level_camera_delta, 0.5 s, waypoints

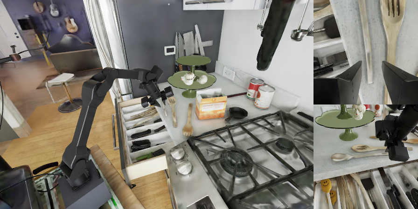R -13 489 747, 34 90 26, 93 -36 1, 26. Camera 544, -5 54 84, 100 9 0

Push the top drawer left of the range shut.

R321519464490489504501
